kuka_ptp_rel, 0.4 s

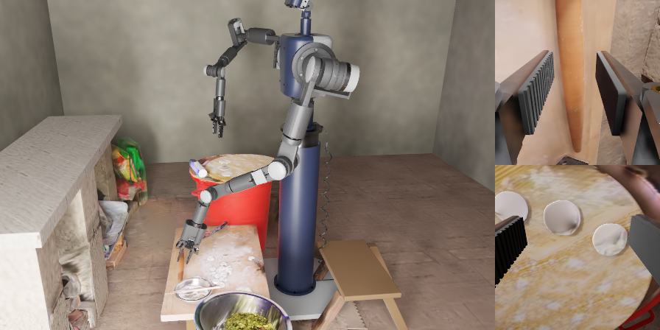R joints 4 37 -25 -109 81 64 40, 357 -415 433, 9 3 -100, 33 -95 0, 72. L joints -102 -99 121 -47 6 41 -123, 538 203 64, 33 -15 -93, 94 -4 34, 32. Camera 439 1839 1084, -10 -93 -34, -99 11 0

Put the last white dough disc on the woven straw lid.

R: GRIP(74.5)
L: PTP_REL {A1 3.19, A2 12.61, A3 11.35, A4 -15.19, A5 -13.71, A6 4.56, A7 24.79}
L: GRIP(42.7)
